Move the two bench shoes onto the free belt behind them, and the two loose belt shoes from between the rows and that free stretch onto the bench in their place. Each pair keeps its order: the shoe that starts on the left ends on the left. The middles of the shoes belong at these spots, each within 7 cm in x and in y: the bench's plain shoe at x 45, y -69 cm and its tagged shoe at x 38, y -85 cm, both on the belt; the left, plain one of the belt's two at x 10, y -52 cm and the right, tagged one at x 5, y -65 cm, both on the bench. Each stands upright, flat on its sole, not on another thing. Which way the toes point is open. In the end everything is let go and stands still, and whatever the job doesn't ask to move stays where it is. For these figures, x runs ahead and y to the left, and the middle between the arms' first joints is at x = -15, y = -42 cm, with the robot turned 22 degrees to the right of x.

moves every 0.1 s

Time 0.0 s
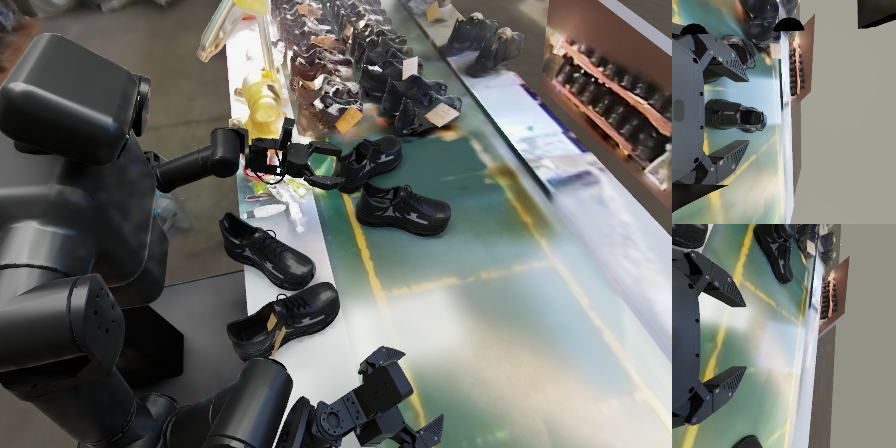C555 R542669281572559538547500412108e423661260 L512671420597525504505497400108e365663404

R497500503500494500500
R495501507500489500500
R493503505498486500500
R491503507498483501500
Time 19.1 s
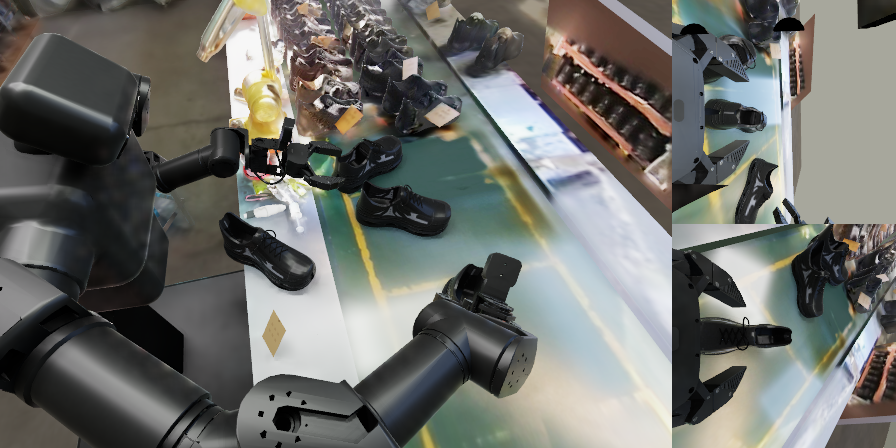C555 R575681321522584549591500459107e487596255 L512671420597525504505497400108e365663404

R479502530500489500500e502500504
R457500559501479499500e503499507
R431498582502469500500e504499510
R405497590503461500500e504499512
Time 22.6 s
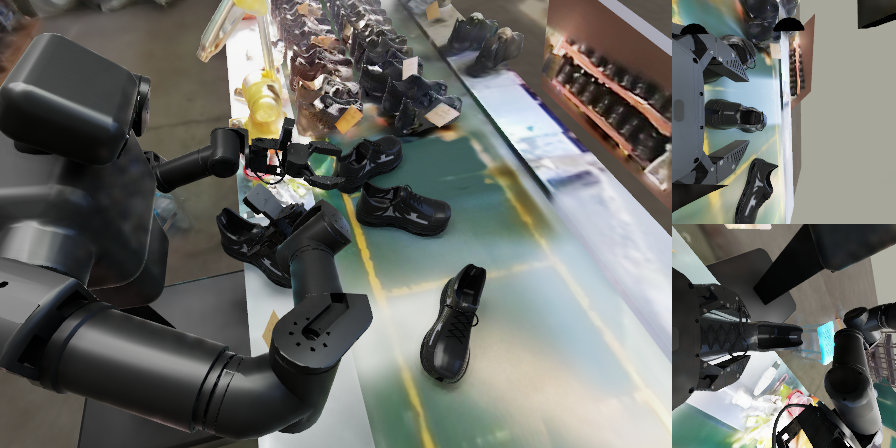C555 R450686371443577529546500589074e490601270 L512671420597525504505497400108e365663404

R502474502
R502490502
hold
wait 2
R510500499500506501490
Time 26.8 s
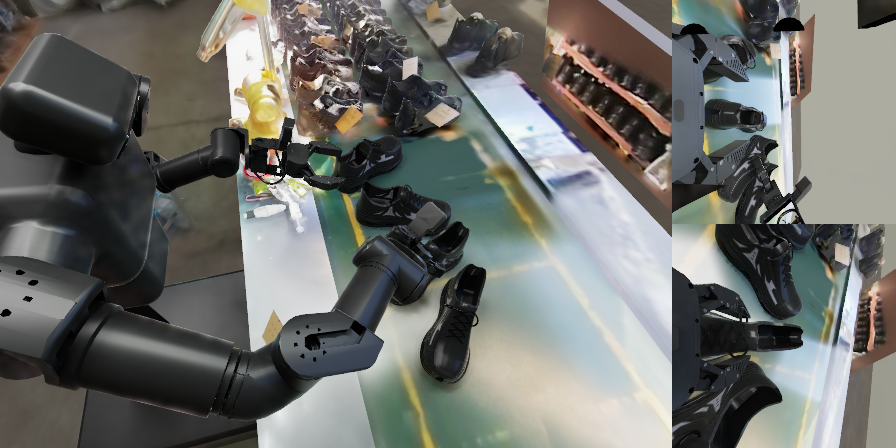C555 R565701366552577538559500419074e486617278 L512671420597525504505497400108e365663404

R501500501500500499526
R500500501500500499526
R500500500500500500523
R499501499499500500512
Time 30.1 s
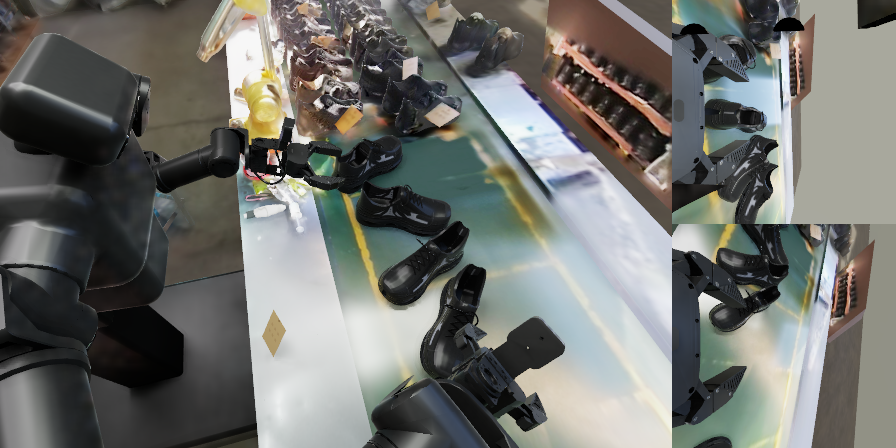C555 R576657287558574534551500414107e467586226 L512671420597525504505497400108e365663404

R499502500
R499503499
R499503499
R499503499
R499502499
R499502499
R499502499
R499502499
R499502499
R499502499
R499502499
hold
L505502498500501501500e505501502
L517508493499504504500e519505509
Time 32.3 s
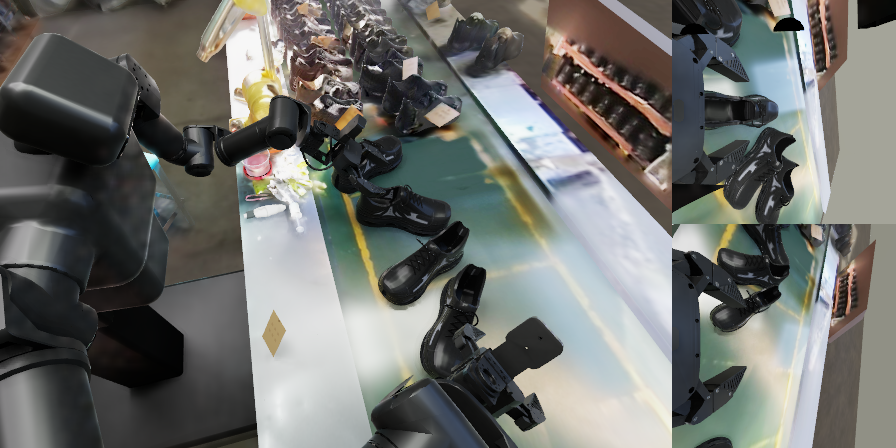C555 R576658287558574534551500414107e467586226 L542681416582556487485499401108e407660424

L507497502e511495505
hold
hold
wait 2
L504510499
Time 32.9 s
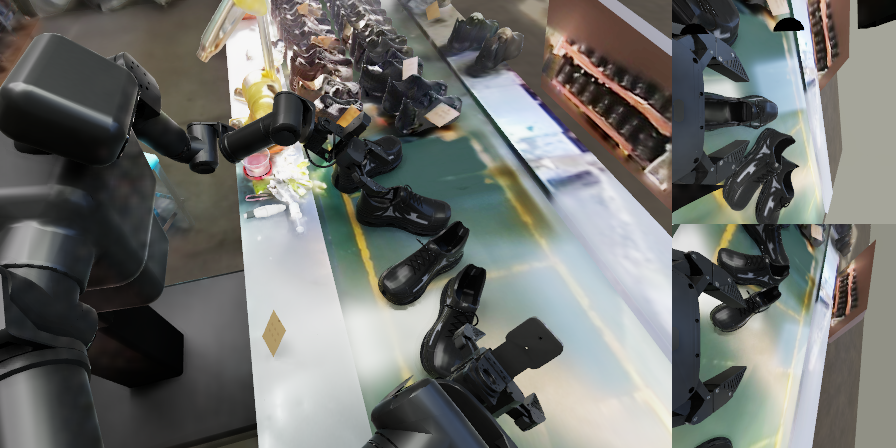C555 R576658287558574534551500414107e467586226 L543681416581557486484499401108e410659425

L508519498
L509526497
L510527497
L511528497
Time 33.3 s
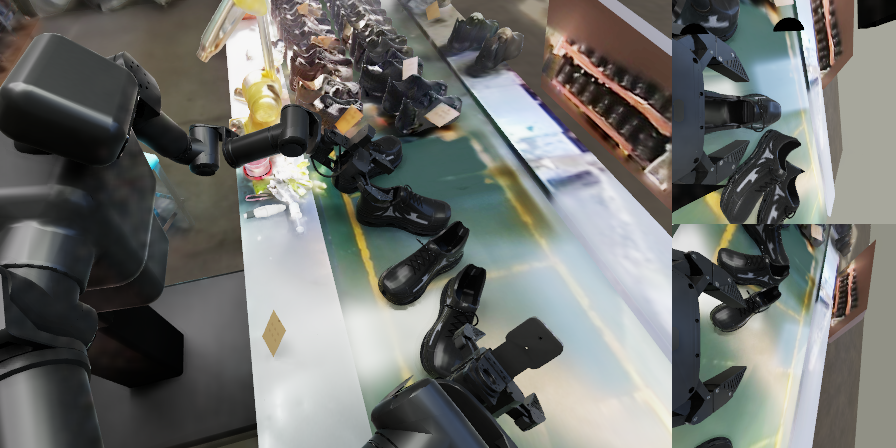C555 R576658287558574534551500414107e467586226 L547691415581557487484499401108e411659423

L511529497
L510526497
L508523498500499500500
L505512499500499500460
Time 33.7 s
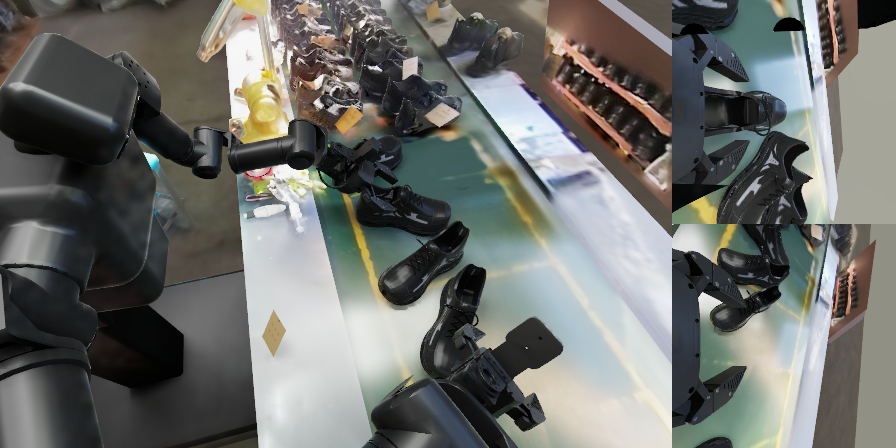C555 R576658287558574534551500414107e467586226 L551700414581557487485499401106e414659421

L501505500500500500460e501498505
L501499501501500500460e500498506
L500500502501500500460
L500499500500500500460
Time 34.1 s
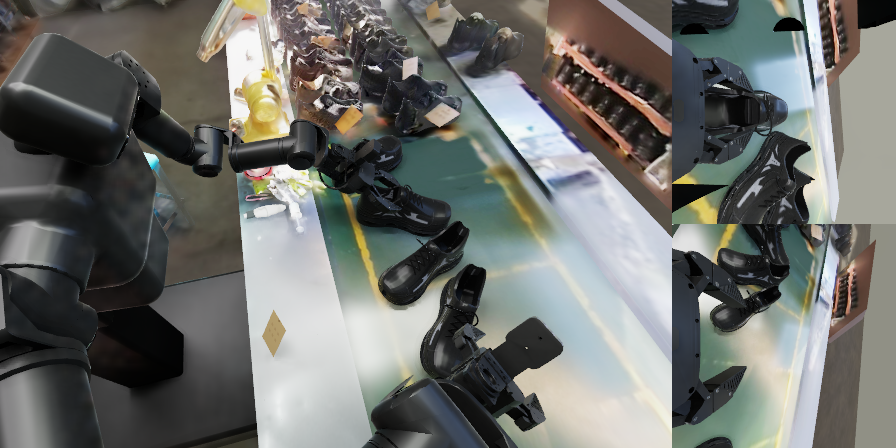C555 R576658287558574534551500414107e467586226 L551701414581557487485499401076e414659422

L500500500500500500460
L500500500500500500460
L500487500
L500475500
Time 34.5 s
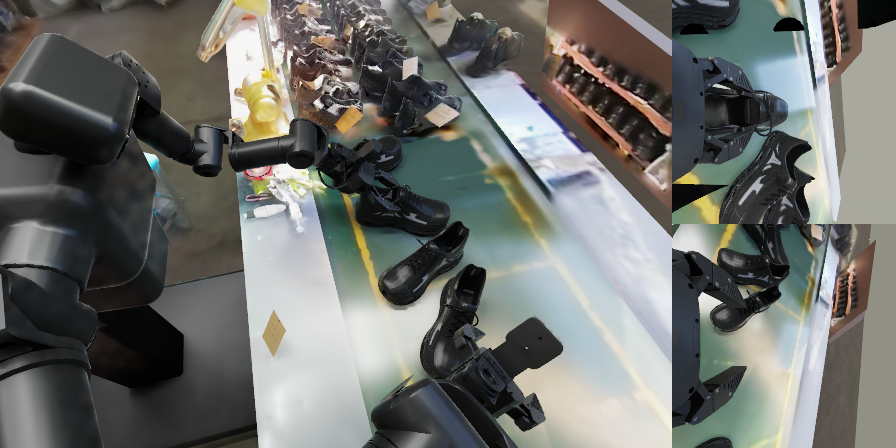C555 R576658287558574534551500414107e467586226 L550700414580559486484498401076e414659422

L503459501
L505449503
L505445503500499497490
L504446502500499497490
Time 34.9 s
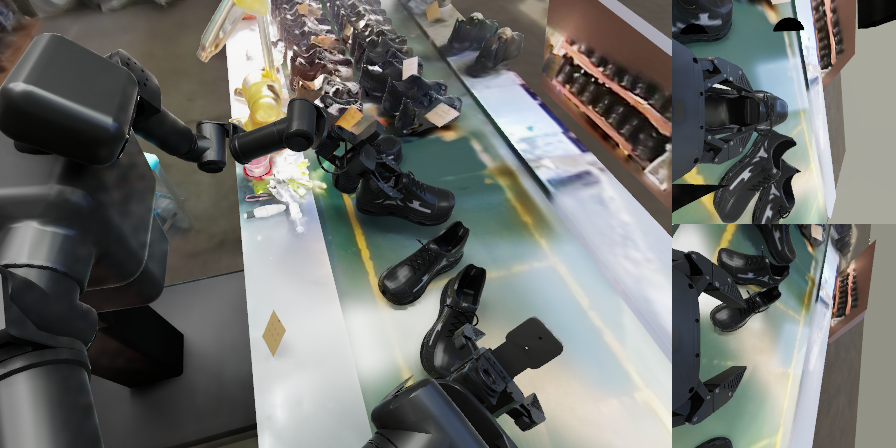C555 R576658287558574534551500414107e467586226 L550684414579559487485498401076e417657424

L504446502
L504447501e516488510
L505446501e518486510
L504447504
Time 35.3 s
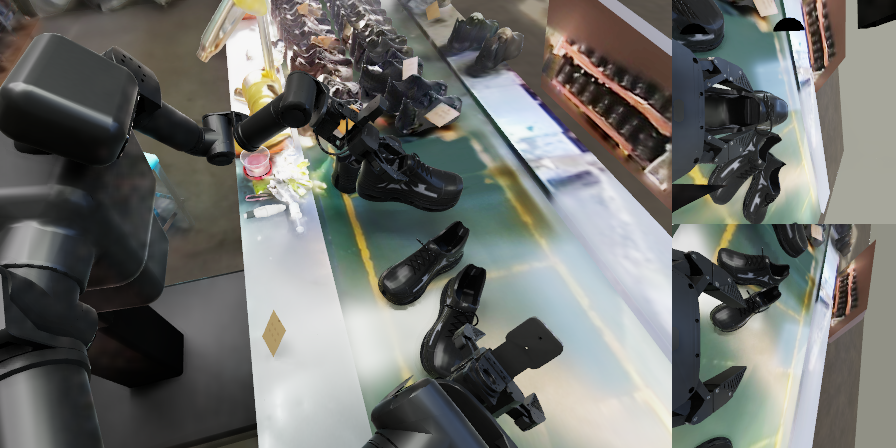C555 R576658287558574534551500414107e467586226 L550666414580559487485498401076e423653427

L504464503
L504482502
L501495500
L501495500
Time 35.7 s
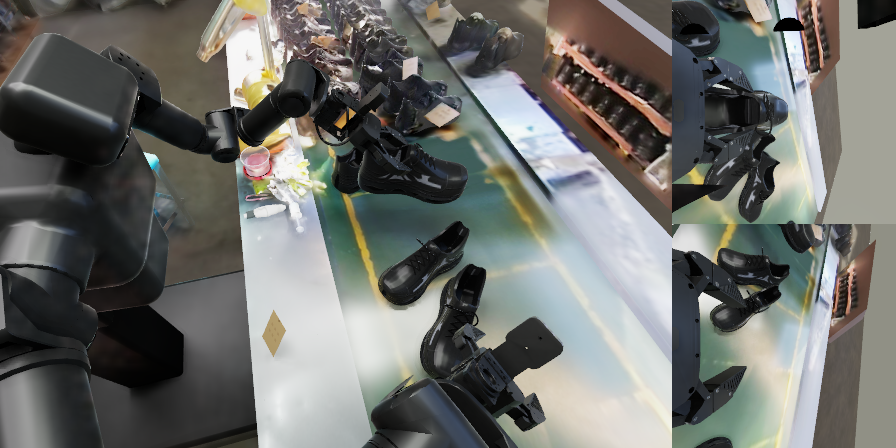C555 R576658287558574534551500414107e467586226 L551660414580558487485499401076e426651427

L501495500
L501495500
L502495500
L501495501
L501495501
L501495501
L501495501
L501495501
L501497501
L501498500
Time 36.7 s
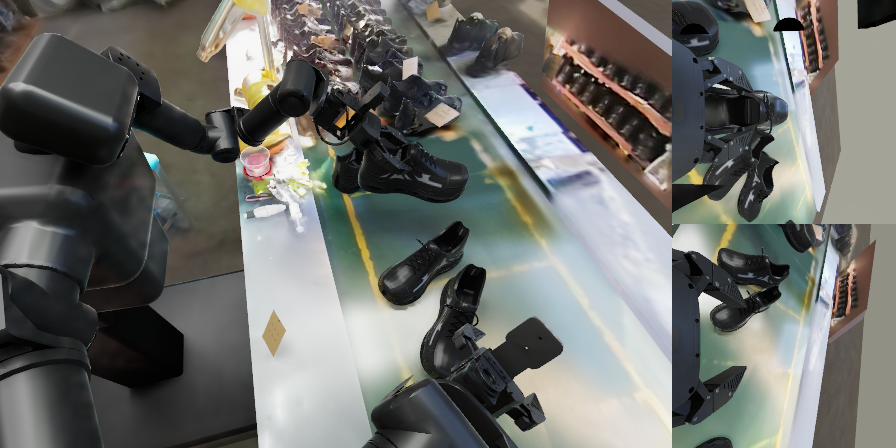C555 R576658287558574534551500414107e467586226 L551659414581558487485499401076e426651427

hold
hold
L501499496501501499490e500500500
L500498484503502498490e499500500
L498499467505505497490e498501500
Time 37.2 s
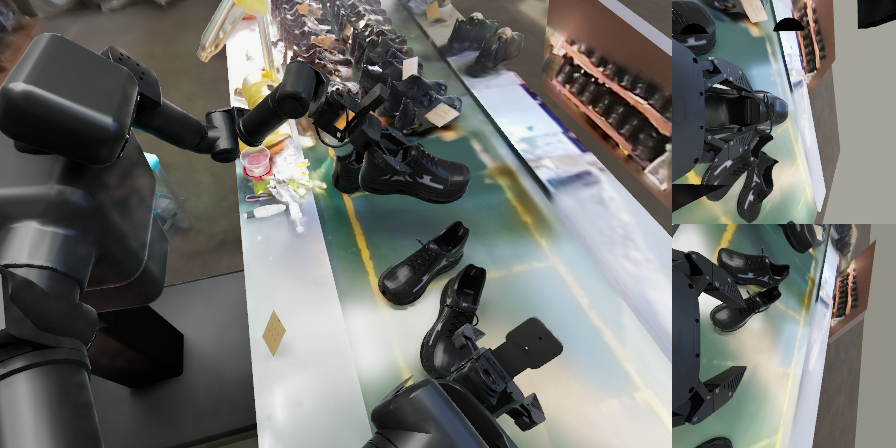C555 R576658287558574534551500414107e467586226 L551658410582556487484502401076e425651427

L495500448505508496490e497502499
L489502434506509496490e496504498
L481505422506510495490e495504497
L471507412505512495490e493505498
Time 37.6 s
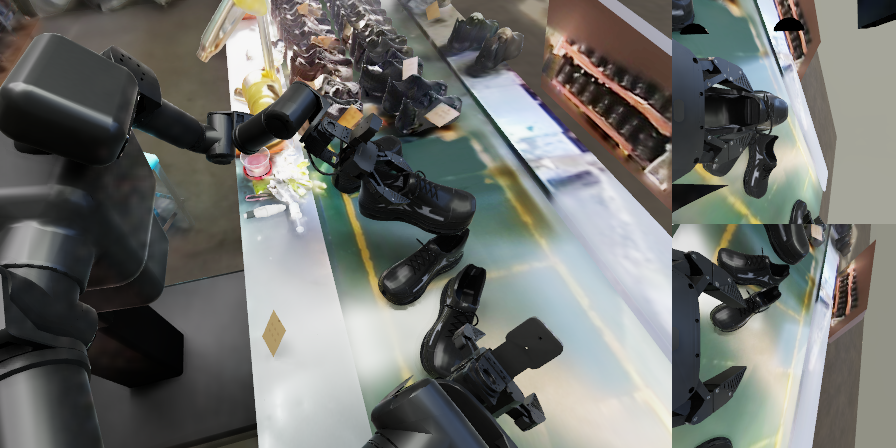C555 R576658287558574534551500414107e467586226 L546658383584551482472511404076e423653427

L458511406503513496490e492506498
L446513405501513498490e490506498
L434515409499513500490e490506497
L425516416498512501490e488507498
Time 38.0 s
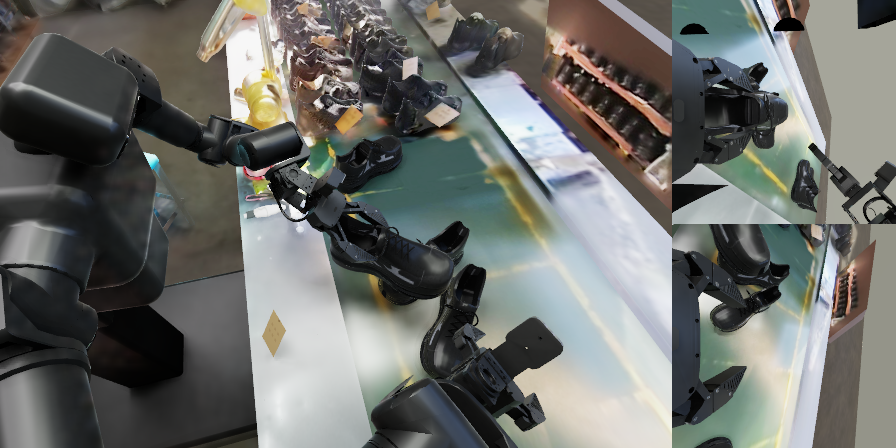C555 R576658287558574534551500414107e467586226 L524663346581549468458512410076e420655426

L420517427497511503490e488506499
L417517437497510506490e489505499
L421515451497508507490e490505499
L428512462497507507490e490504499
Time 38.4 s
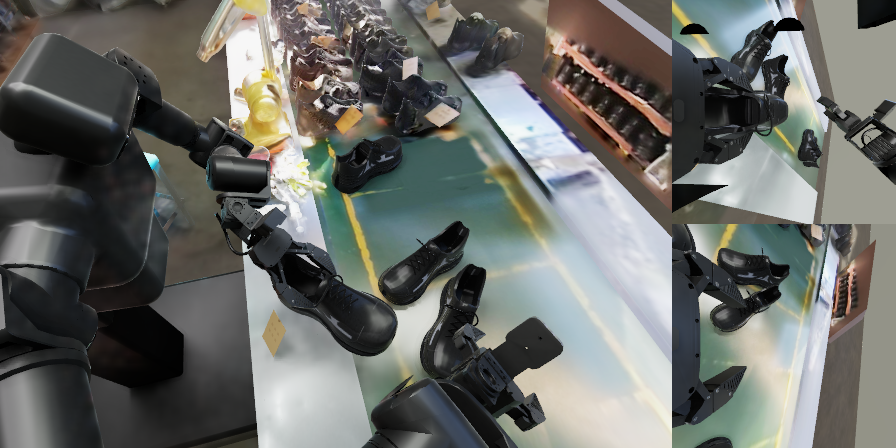C555 R576658287558574534551500414107e467586226 L493669323573553457447504415076e415657426

L438511473498505507490e491504500
L453507482499504506490e493503499
L471504490499503504490e496502500
L489502496e498501501
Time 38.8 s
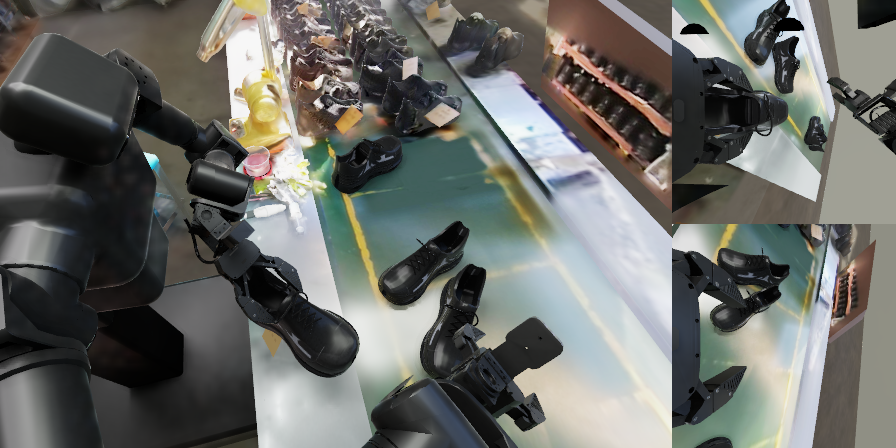C555 R576658287558574534551500414107e467586226 L477671317567557453443499418076e413658426

L497502499
hold
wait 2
L499512500
L500522500
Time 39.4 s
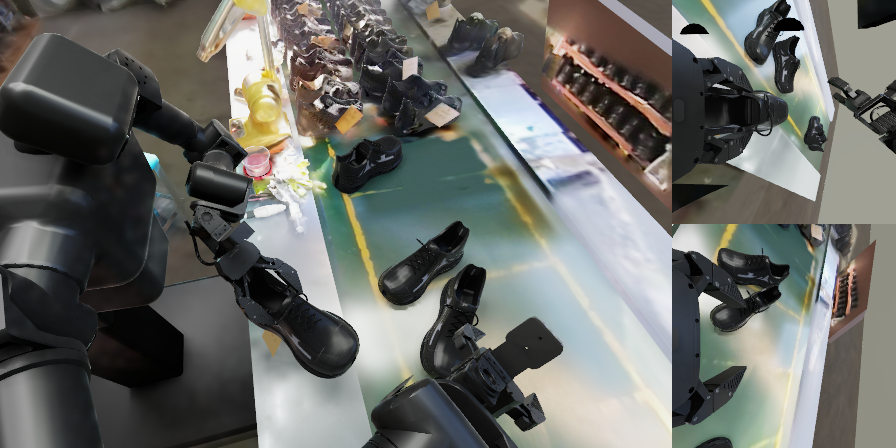C555 R576658287558574534551500414107e467586226 L477674317567556452443499418076e412658427

L497530500
L497530499
L497531500
L498531500
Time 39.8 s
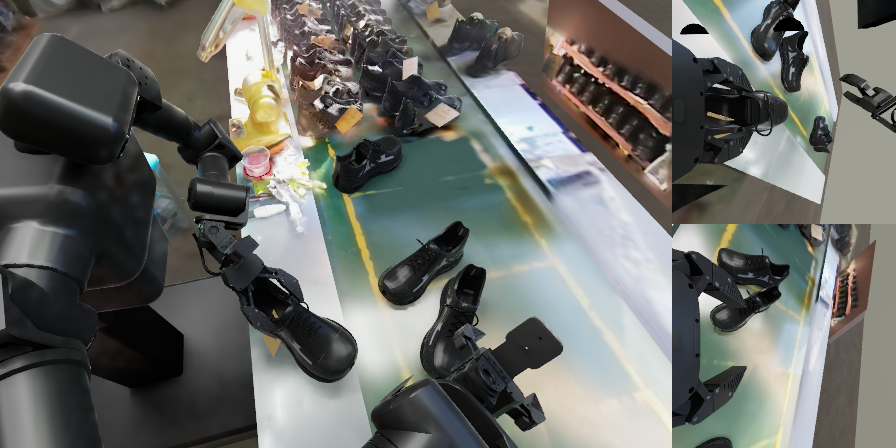C555 R576658287558574534551500414107e467586226 L477685316567557452443499418076e408658429

L498529500
L498528500
L498517500
L498507500
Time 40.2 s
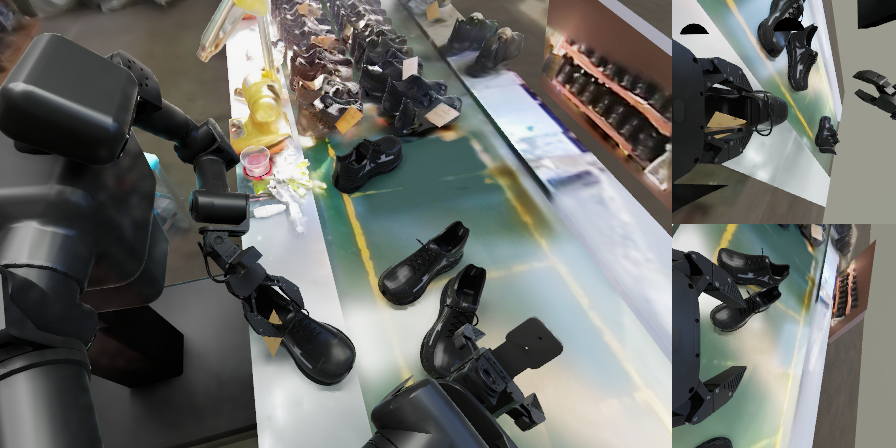C555 R576658287558574534551500414107e467586226 L477694317567557453443499418076e406658430

L500500500500500500526
L500499500500500500526
L500499500500500500524
L500501500500500500513
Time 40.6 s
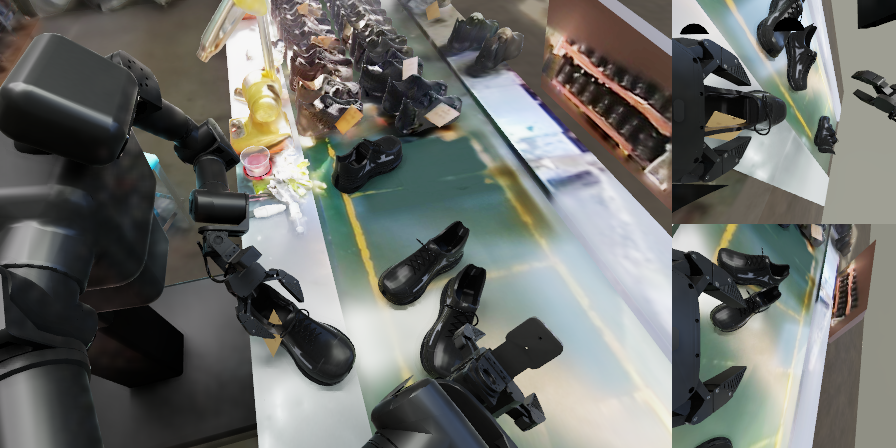C555 R576658287558574534551500414107e467586226 L477693316567557452443499418099e406658430

L498489502
L495477504
L495461506
L495454506
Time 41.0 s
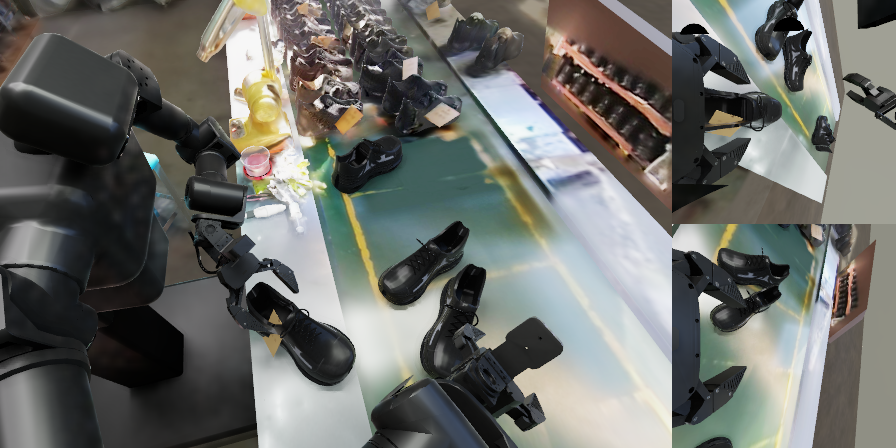C555 R576658287558574534551500414107e467586226 L474682318566558452443498418102e407657430

L497449504500500499506
L499448503500500499506
L503468502500500498505
L504489502
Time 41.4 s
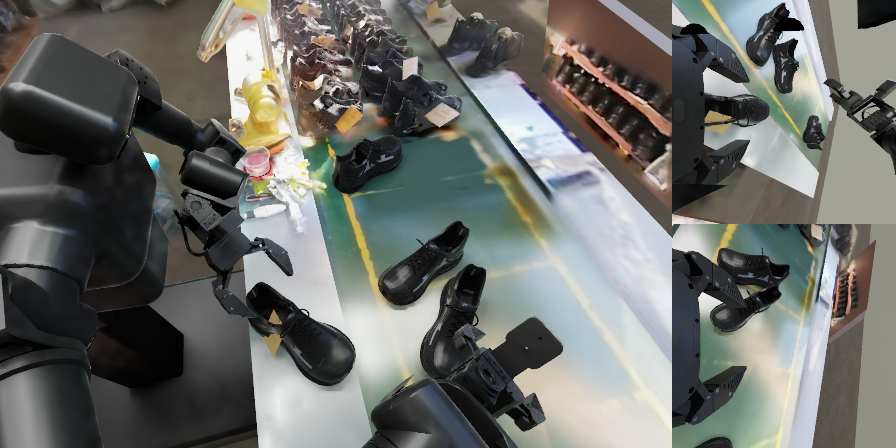C555 R576658287558574534551500414107e467586226 L474666318567557452443498418107e412658426

L500502502
L500502501
L500502500
L500502501
L500502501
L500502501
L500502501
L500502501
L500502501
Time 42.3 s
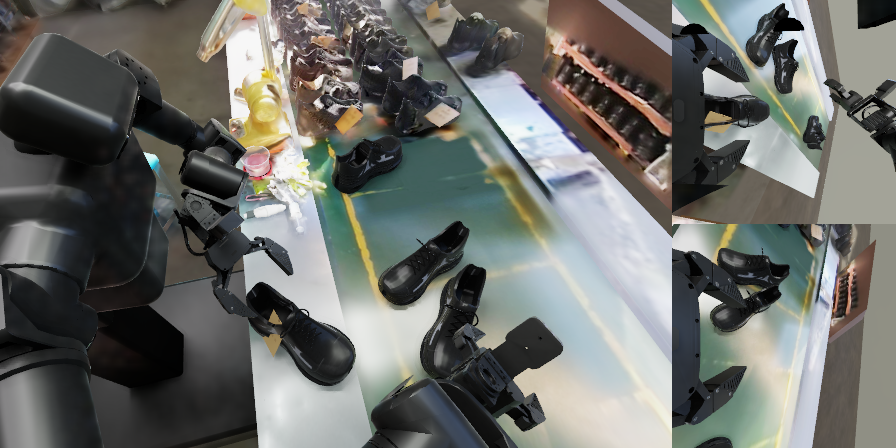C555 R576658287558574534551500414107e467586226 L473666319567557452443499418107e412657427

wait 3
L507504506501497501500e500500500
L528514525503491503500e500498505
L555525552505482505500e499494512
L576534585506473507500e497491519
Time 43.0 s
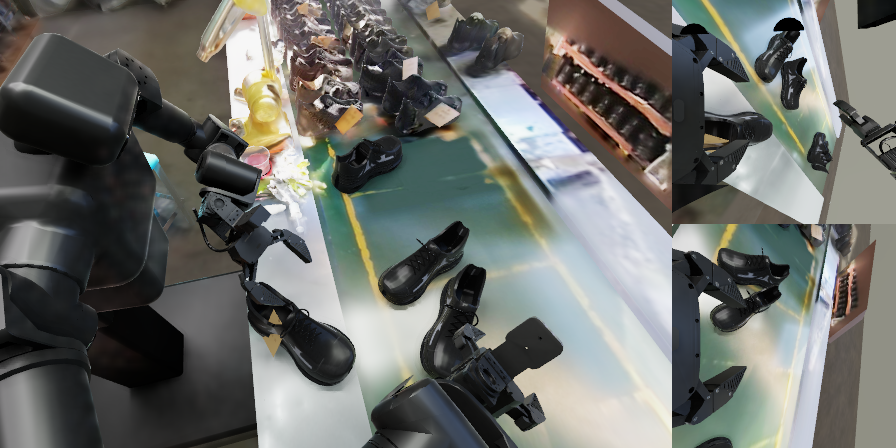C555 R576658287558574534551500414107e467586226 L488674333570563467458500409107e412656430

L585535615506466508500e496488523
L584532643505461509500e495486525
L548517591503476505500e496491515
L540511604502474504500e496490516
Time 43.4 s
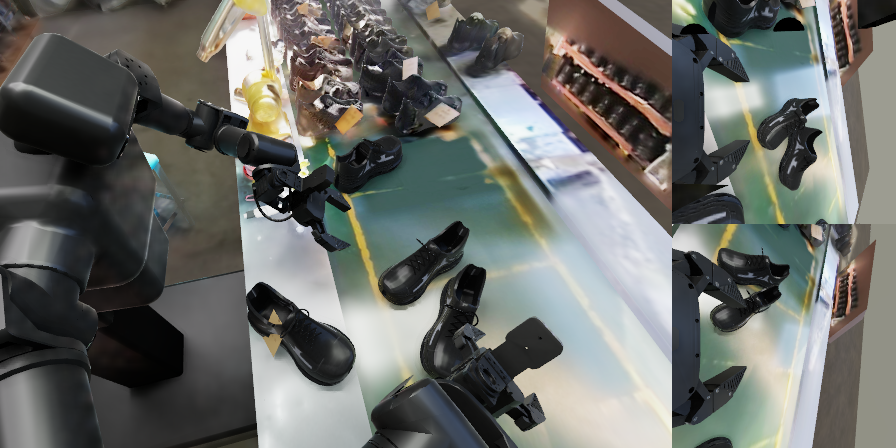C555 R576658287558574534551500414107e467586226 L514684378570571501499503400107e410651438

L540509640499465506500e494486521
L529504611501473503500e495489516
L515498603499475502500e495490514
L507496623496469503500e493487517
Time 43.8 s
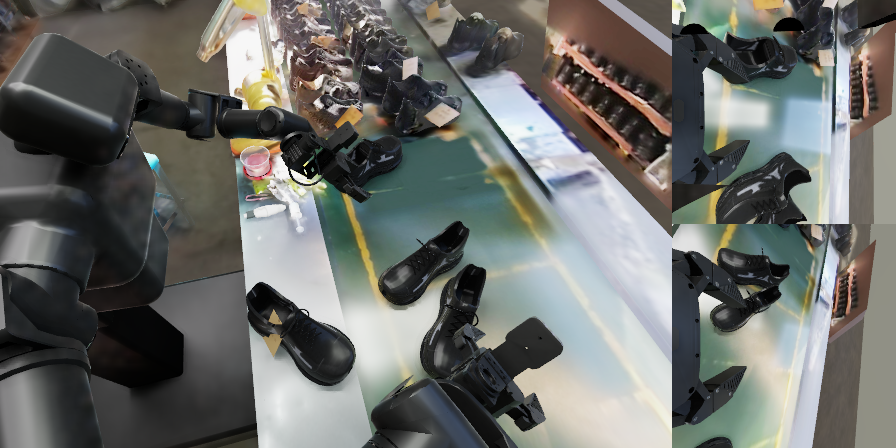C555 R576658287558574534551500414107e467586226 L524685426560575527539502408107e408647445

L502489642498465501500e493484520
L495489603497475500500e494488514
L493493560498485500500e496493508
L496498524499494500500e498497503
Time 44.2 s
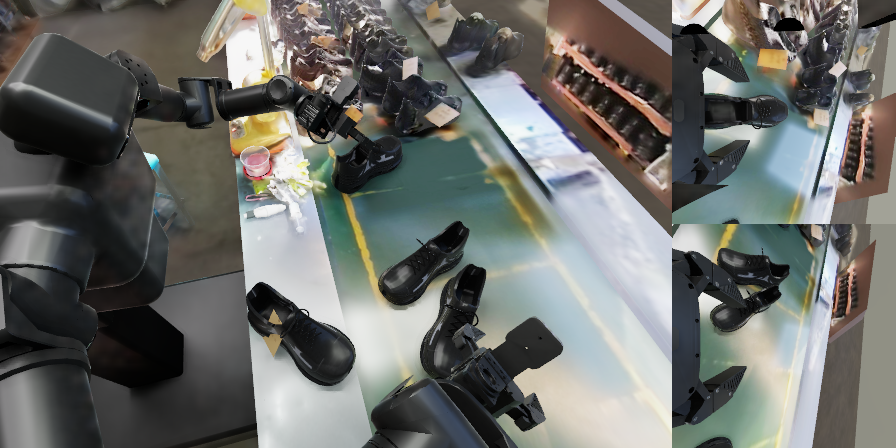C555 R576658287558574534551500414107e467586226 L522681463550576542565499424107e406642450

L498501504
L499502500
hold
hold
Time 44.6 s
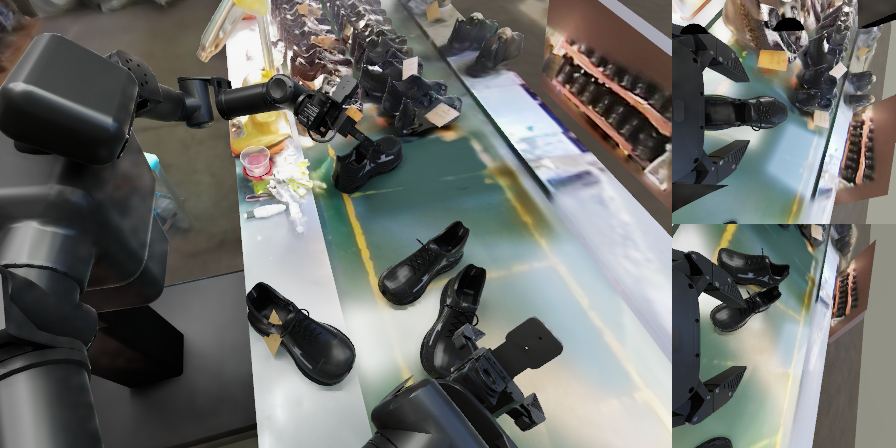C555 R576658287558574534551500414107e467586226 L522681463549576542566499425107e406642450

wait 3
L503514501
L506527503
L506535504
L507536505
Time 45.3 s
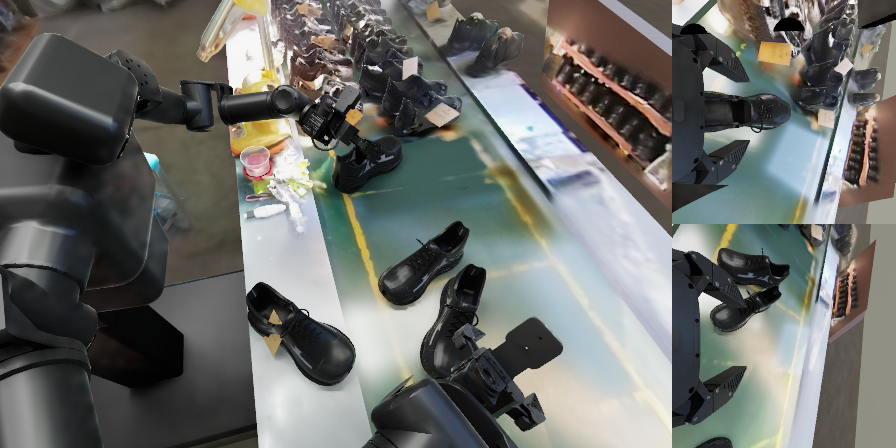C555 R576658287558574534551500414107e467586226 L525692465550576542565499424107e407644448

L507534504
L507530504
L504517503500501500460
L500505501500500500460
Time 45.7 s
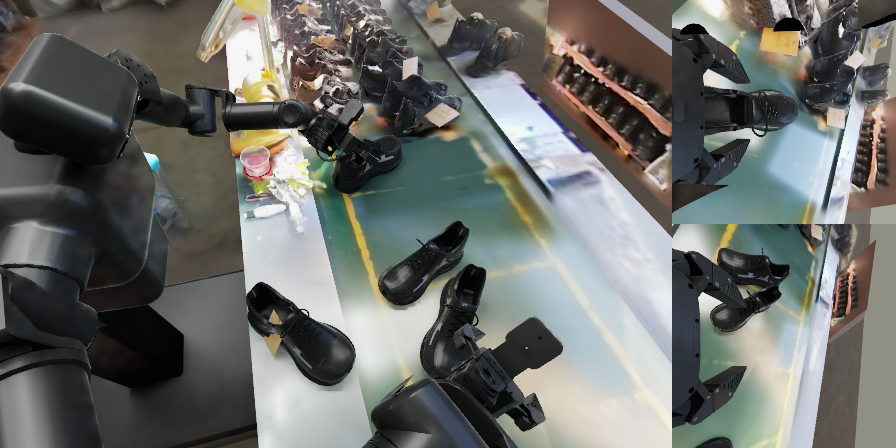C555 R576658287558574534551500414107e467586226 L527701466550577541565498424097e408645446

L500498502500500500460
L500499501500500500460
L500499500500500500460
L500499500500500500460
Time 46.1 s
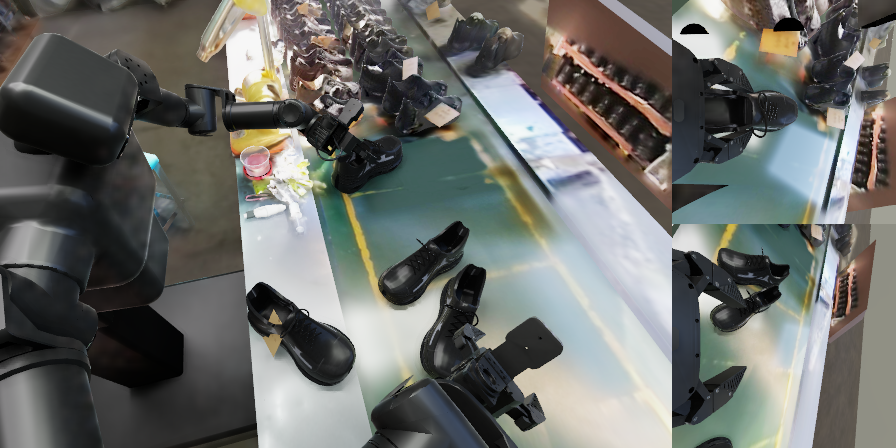C555 R576658287558574534551500414107e467586226 L527701466550577541565499424075e408645446

L500499500500500500460
L501490500
L501480500
L502467502
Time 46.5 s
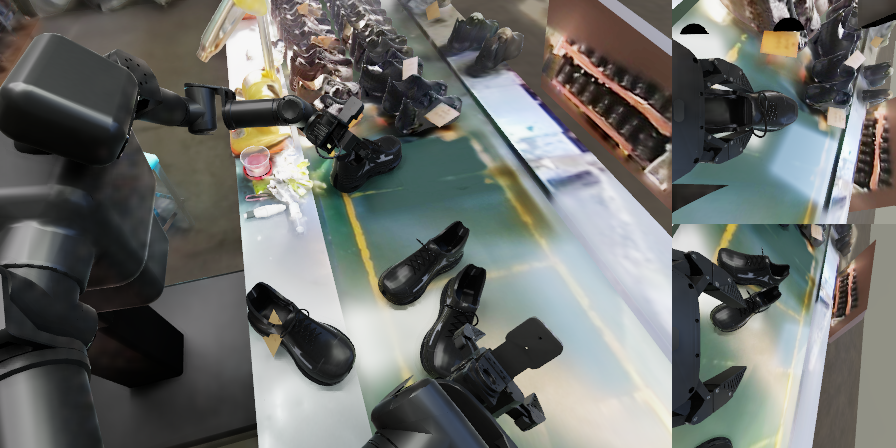C555 R576658287558574534551500414107e467586226 L526698465548578540565499424075e409644447

L504459504
L504456504
L504456503
L504470503
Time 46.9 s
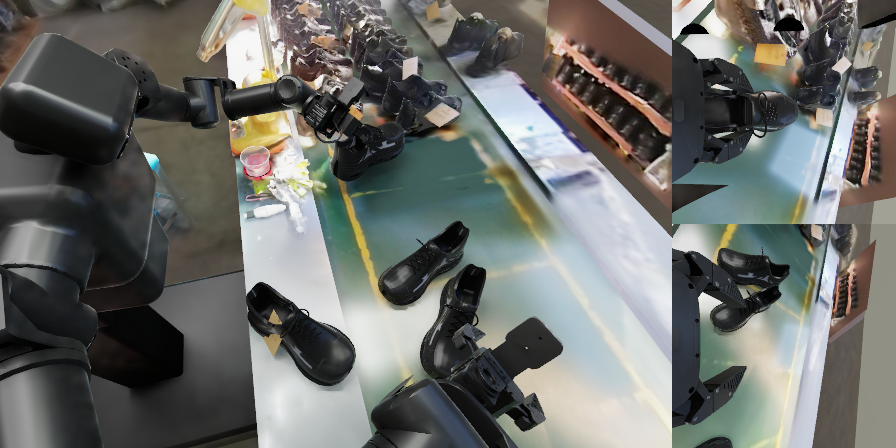C555 R576658287558574534551500414107e467586226 L526684465549577540565499424075e410641449

L503485503
L501496501
L501496502
L501496502
L501496502
L501496502
L501496502
L501496502
L501497501
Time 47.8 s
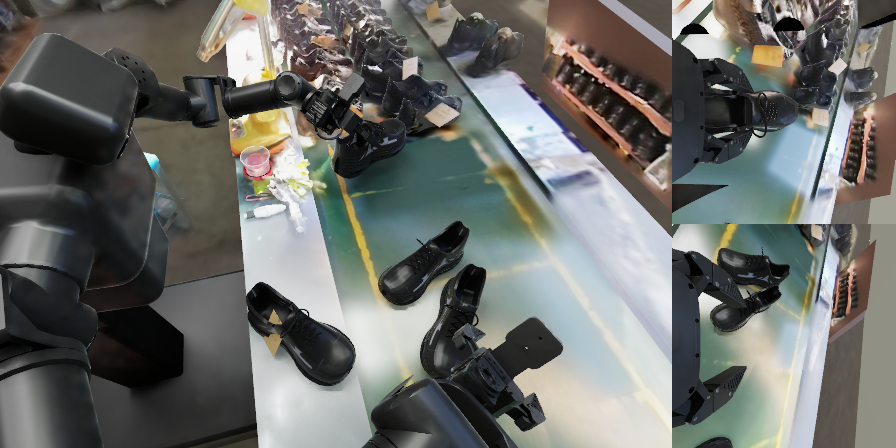C555 R576658287558574534551500414107e467586226 L527682466549577541565499424075e410641450

hold
hold
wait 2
L501499495501501500490e499500500
L502496480503506499490e498499501
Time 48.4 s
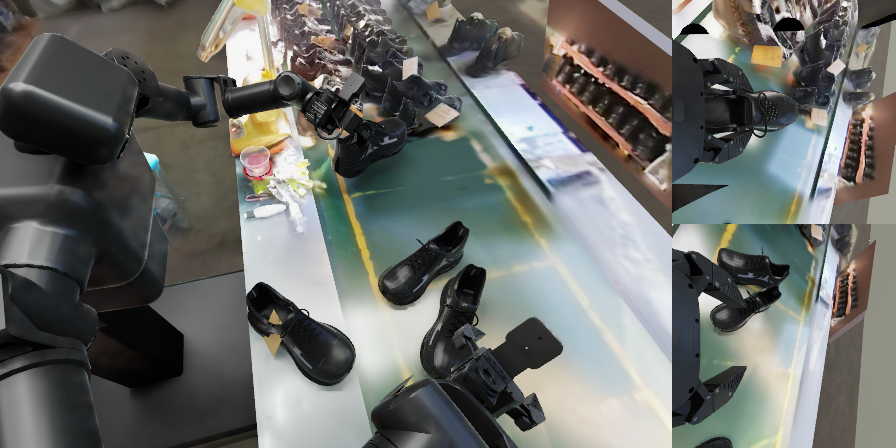C555 R576658287558574534551500414107e467586226 L527681465550576541564500423075e410640450

L502495459504513499490e496499503
L499496437505519499490e494498504
L491499418505525499490e492497505
L480502402505529500490e490496506
